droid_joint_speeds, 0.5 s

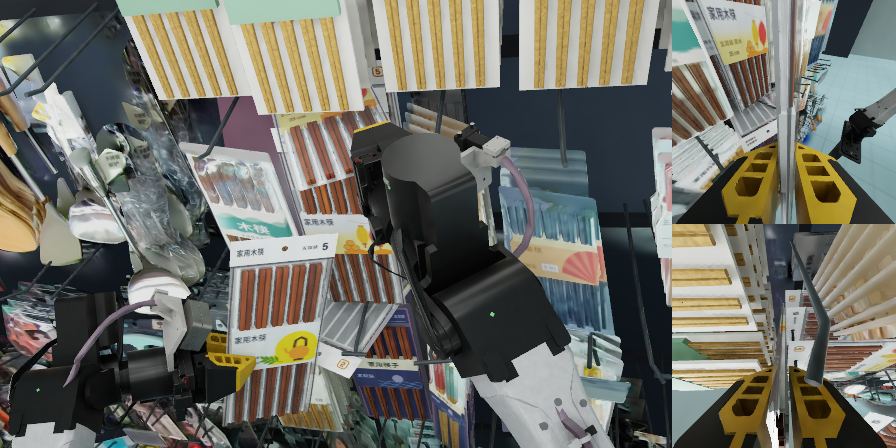R joints 37 66 101 -36 12 90, 273 -64 1345, 90 44 -2, -2 -1 -100, 9. L joints 11 42 57 -62 65 41, 171 110 1111, 46 -83 -31, -87 -50 4, 9. Camera -248 -204 1743, 69 26 -67, 19 -96 -18

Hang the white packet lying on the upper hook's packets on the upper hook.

[0.82, -0.20, 0.01, -0.22, 0.67, 0.00, 1.00, 0.00, -0.01, -0.01, 0.01, 0.00, 0.00, 0.99]
